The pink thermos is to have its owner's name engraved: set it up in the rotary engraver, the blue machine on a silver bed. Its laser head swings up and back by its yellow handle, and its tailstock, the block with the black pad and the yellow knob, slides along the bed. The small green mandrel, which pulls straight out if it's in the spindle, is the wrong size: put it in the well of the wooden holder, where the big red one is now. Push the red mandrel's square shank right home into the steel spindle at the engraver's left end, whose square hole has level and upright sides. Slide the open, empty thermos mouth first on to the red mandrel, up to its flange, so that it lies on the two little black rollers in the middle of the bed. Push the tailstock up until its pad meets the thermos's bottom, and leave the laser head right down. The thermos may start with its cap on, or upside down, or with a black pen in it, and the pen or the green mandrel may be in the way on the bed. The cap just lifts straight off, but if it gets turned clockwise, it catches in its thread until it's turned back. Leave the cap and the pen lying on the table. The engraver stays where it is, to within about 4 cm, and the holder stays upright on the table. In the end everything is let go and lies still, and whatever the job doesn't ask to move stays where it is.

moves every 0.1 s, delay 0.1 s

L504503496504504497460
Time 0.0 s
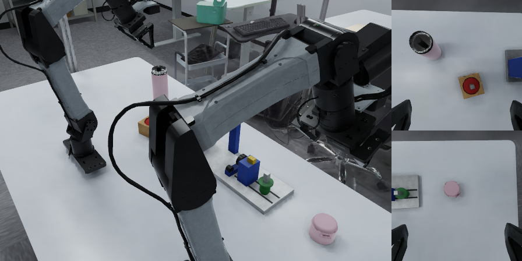C534 R566594375538588528561500421098 L457593516537588529561500421098

L508506491508509495460
L515510481515518490467
L521510471522526486485
L525514462526533484492
L527518458528536483500
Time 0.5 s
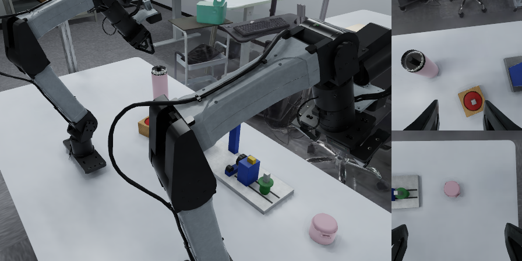C534 R566594375538588528561500421098 L464599511557573538545511411044

L529521457529538484500
L529523456530539485500
L529523456531539485500
L528524455531539486500
L526522455530537487500
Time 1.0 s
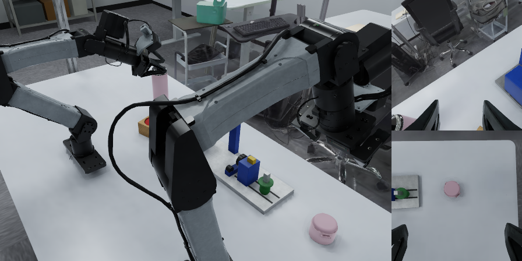C534 R566594375538588528561500421098 L476608497588537529511543411044

L524520456529536487500
L522520458527534488500
L521520459526533489500
L519522460524531490500
L517522461523530491500
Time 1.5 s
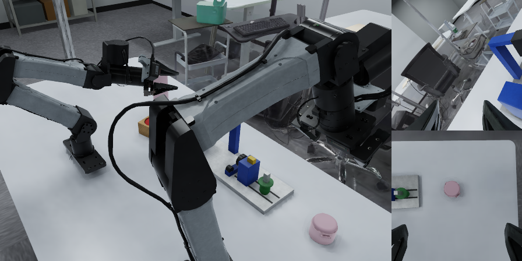C534 R566594375538588528561500421098 L487614485599510500492573432044

L516521461523529491500
L516520462523529490500
L516522461523529489500
L515522460524530489500
L517525457526532488500
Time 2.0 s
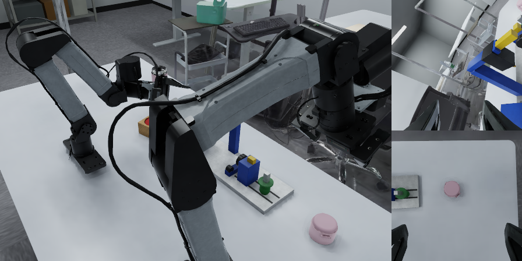C534 R566594375538588528561500421098 L495623474595500469487591460044

L520521455529534483500
L525512457528532482500
L525508458525528483500
L523500462519521484500
L523499467514514488500
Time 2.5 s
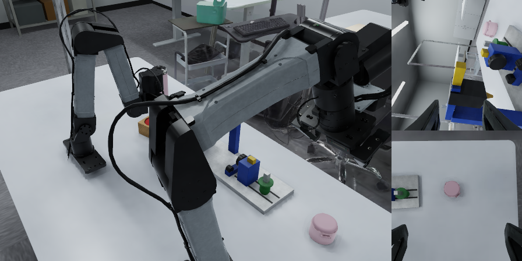C534 R566594375538588528561500421098 L505631459578500437493599492044

L520497475509508492500
L519494481506504493500
L514494490504502495500
L510496495502500496500
L508495498502500497500
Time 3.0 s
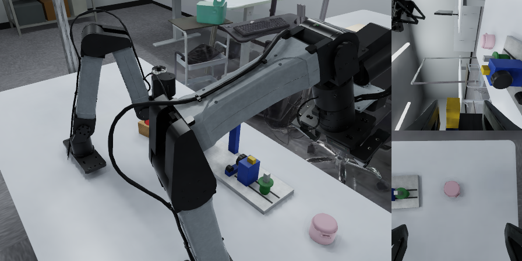C534 R566594375538588528561500421098 L509632452572501431497600498044

L507495498501500497500
L506494498501501497500
L506493497501501497500
L505495498501501497500
L503497498
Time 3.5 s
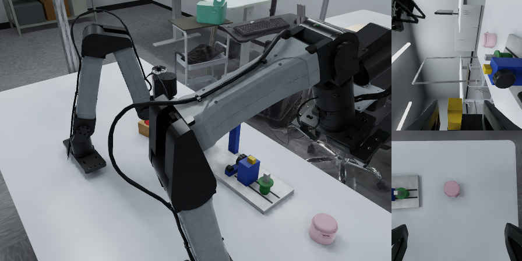C534 R566594375538588528561500421098 L510631451573500431498600499044

hold
hold
hold
hold
hold
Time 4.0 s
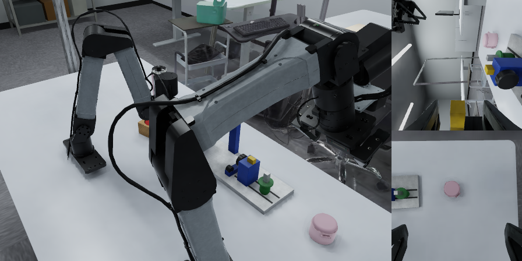C534 R566594375538588528561500421098 L511631451572500431500600499044

hold
L500500500500500500460
L500500500500500500460
L500500500500500500480
L500503500500500501488
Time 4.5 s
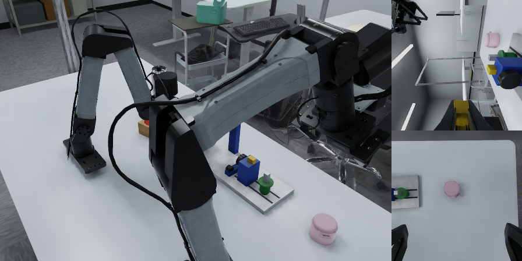C534 R566594375538588528561500421098 L511630451572499431501600500012

L500502500500500501488
L500502500500500501488
L500494501495500507490
L500486501490500512490
L502470503481500522490
L505459505473500531490
L510453510467500536490
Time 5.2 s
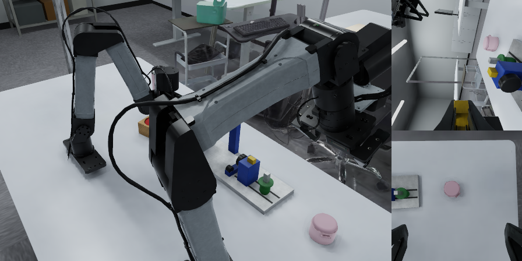C534 R566594375538588528561500421098 L511626451572503430487599490012

L515453513465499538490
L520458518464499539490
L523461521463499540490
L526467525464499540490
L529472527464499541490
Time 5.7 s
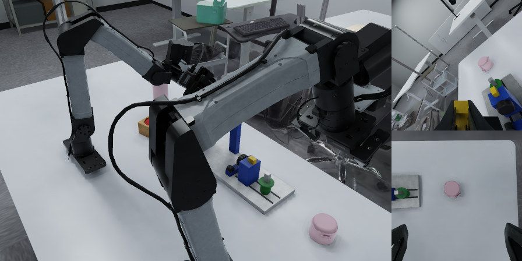C534 R566594375538588528561500421098 L519610457568509427441566453012

L531479529464499541490
L532485531465499540490
L532493531465499539490
L532498530466499539490
L526502526472500533490
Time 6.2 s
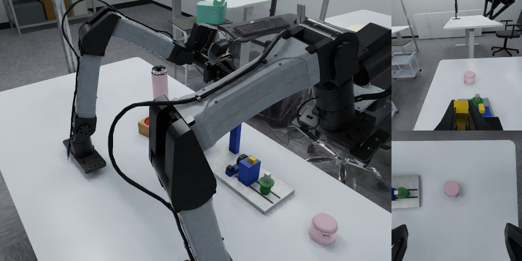C534 R566594375538588528561500421098 L532604468563510423422501437012

L520504521477500526490
L511503513486499516490
L505502508492499509490
L501500505496499505490
L500500505497499504490
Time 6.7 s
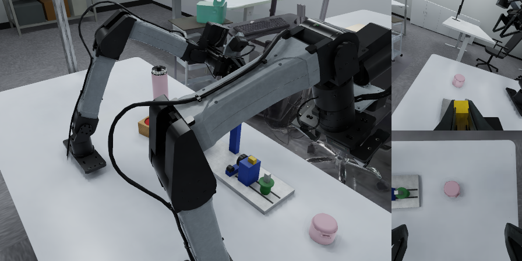C534 R566594375538588528561500421098 L538605473561509421427468440012

L500500505497499503490
L500500505497499503490
L500500504497499503490
L499500503498500502490
hold
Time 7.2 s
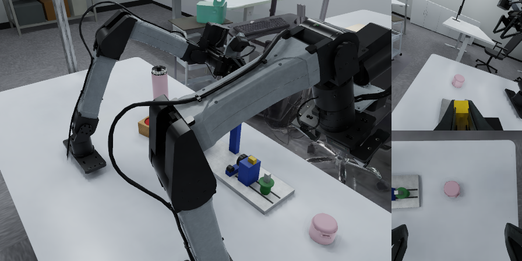C534 R566594375538588528561500421098 L539605473561509421427466440012

hold
hold
hold
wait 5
R500500500500500500460 L499499500499500501534
R500500500500500500460 L499499500500500501534
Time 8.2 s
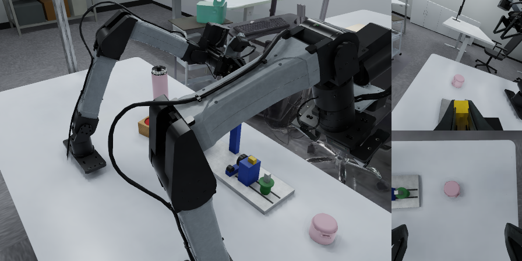C534 R566594375538588528561500421077 L539605473561509421428464441021

R500500500500500500460 L499499500501500499524
R500500500500500500478 L500498499504500495500
R500500500500500500490 L501497499504500495500
L501497499504500495500
L501497499503500495500
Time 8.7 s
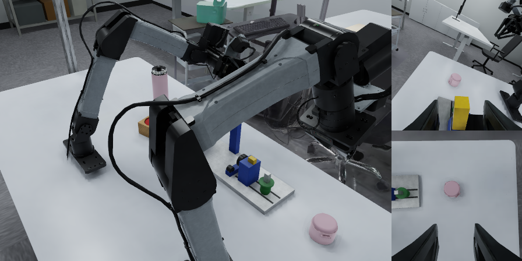C534 R566594375538588528561500421037 L538606474560509421429460442045

L501497499503500497500
R498507506502494500500 L495498504502497499500
R496514512503487499500 L490497509502494501500
R492527525507475499500 L480495518503487505500
R487532534511465497500 L470495525503482509500
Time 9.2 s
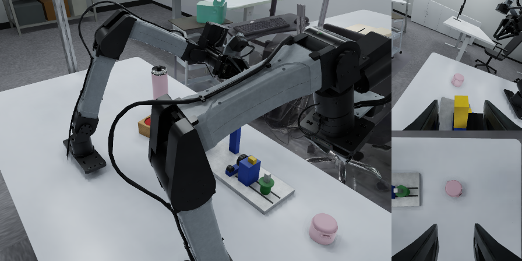C534 R566599377535589531565501424037 L537606475562510422430463439045

R481540543514454497500 L461496528504475515500
R477545549515447497500 L457500529504470520500
R475547553517442497500 L452510527504464527500
R475548555518441497500 L450518528504461532500
R474550557519439497500 L446531528504459535500
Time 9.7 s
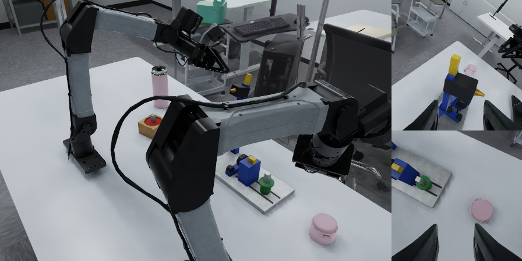C534 R562620392511582556595508470037 L519603484578532446465451420045

R473549556520439496500 L443541531504458536500
R475543551521443495500 L439552531505459536500
R477538546522447495500 L437557532506460535500
R485524539521458494500 L436561530507463533500
R492511534520467493500 L434562528508464532500
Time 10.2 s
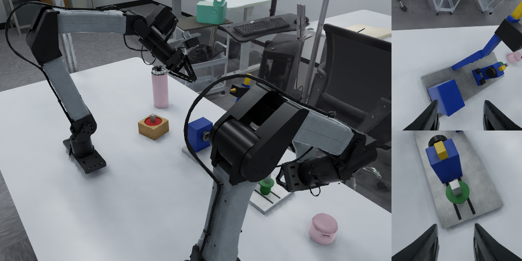C534 R554645410465572560591512539037 L495616491571569485526455415045

R497497523516479493500 L433563525509467531500
R500492516513488495500 L432563523510469530500
R501489511509493497500 L435560519510472527500
R501490510507496498500 L438555517511474525500
R502492509506497499500 L448544513509479520500
